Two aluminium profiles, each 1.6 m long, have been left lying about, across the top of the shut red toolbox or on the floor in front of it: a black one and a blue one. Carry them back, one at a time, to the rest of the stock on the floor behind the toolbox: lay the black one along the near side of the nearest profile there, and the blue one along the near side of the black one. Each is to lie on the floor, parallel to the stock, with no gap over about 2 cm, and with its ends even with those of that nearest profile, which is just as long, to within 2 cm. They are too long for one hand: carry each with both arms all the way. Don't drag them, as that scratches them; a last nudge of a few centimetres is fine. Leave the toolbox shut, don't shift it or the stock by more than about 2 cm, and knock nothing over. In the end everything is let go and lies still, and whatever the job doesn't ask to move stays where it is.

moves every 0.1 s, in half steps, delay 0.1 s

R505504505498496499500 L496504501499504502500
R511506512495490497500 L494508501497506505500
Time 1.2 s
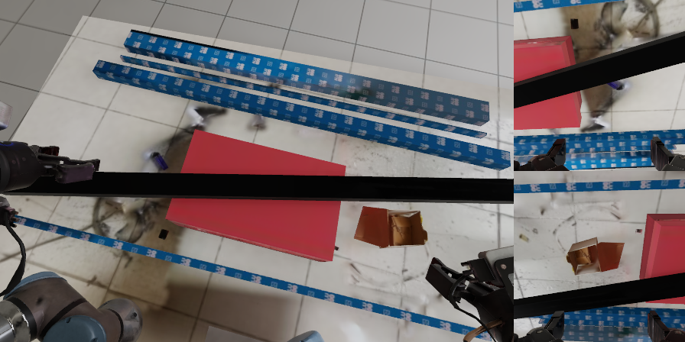C571 R588627253516587546404504527088 L409627306516588545405501532088

R527516524490478494500 L486516502494516510500
R540522537485468489500 L478524502491522513500
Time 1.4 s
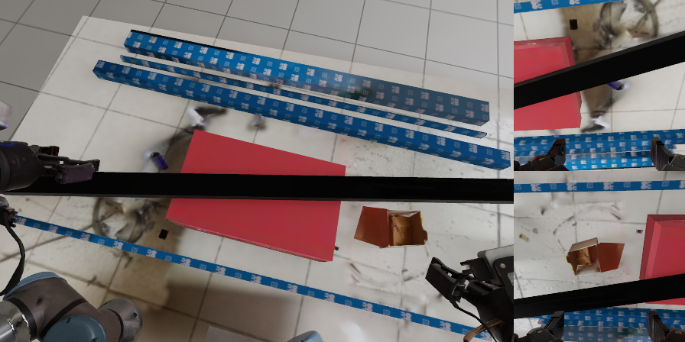C571 R588627253515588545403504525088 L409627307516588545406501533088

R557532554480454485500 L468534504487532520500
R571540567475442482500 L460542504483540523500
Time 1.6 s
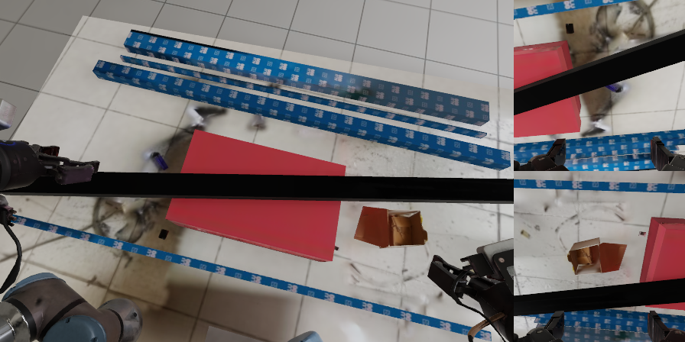C571 R590629255514589544402506519088 L408629307516589543407499537088

R581548576470434479500 L454550506480548528500
R589552582467428477500 L450554507479552530500
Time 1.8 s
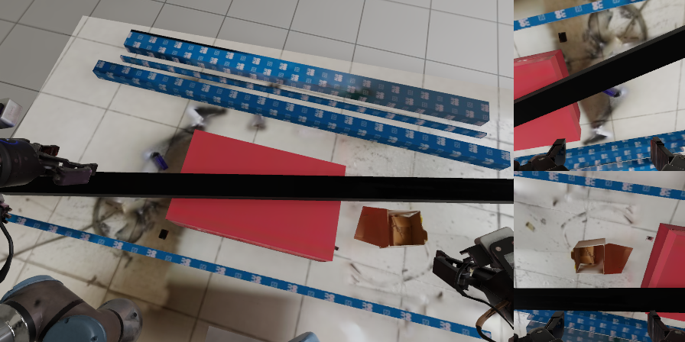C571 R594631258513590541401511508088 L405631307514591538410496544088

R593554588465424476500 L448558507477554533500
R595556589465422476500 L446558508477554533500
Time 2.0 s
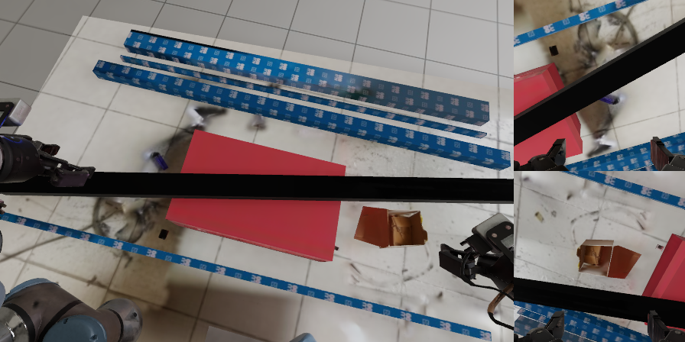C571 R600634263511592536401515492088 L402634307512594533416492554088

R596556591465420476500 L444558506477556533500
R596558591465420476500 L444558506477556533500
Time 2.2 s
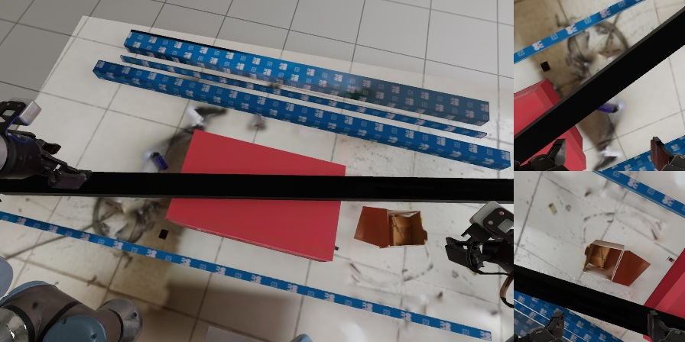C571 R607638270511595530406520471088 L398639308508596526425489566088

R596558591465420476500 L444558506477556533500
R598558591464420474500 L444560506475556533500
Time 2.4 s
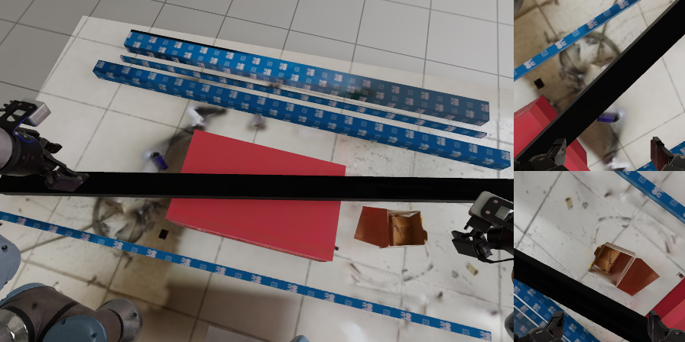C571 R611640274511596526411521458088 L396642308505597522432487572088

R598558591464420474500 L446560508475556533500
R598558591463422474500 L446560508475556533500
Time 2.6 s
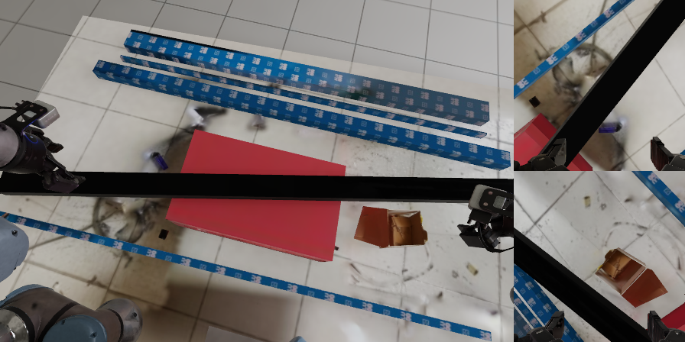C571 R617644279512597521421522443088 L393645308501599517442487580088

R598558591463422474500 L446560508477556533500
R598558591463422474500 L446562508477556533500
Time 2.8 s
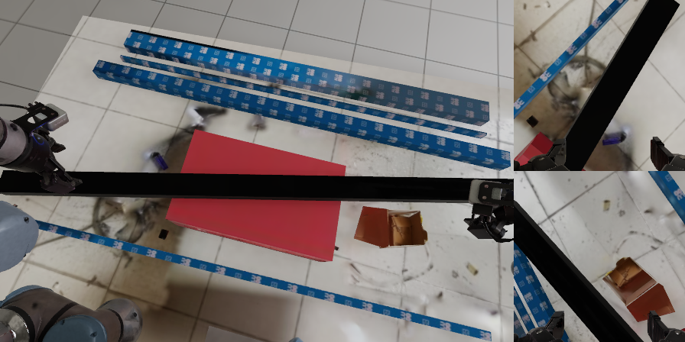C571 R624648286515598514436520426088 L389650309494599511455488589088

R596560591463422476500 L448562507477554533500
R595564589465422476500 L450566505475554533500
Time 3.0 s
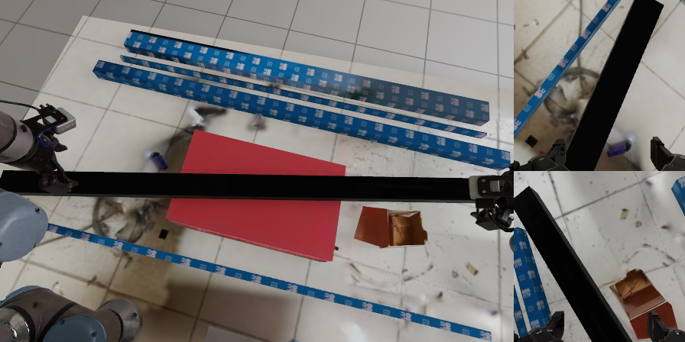C571 R628651289517598510446518418088 L386652309490599509464488593088

R587564583465426478500 L456564505477552533500
R581566576468430479500 L462560504479548530500
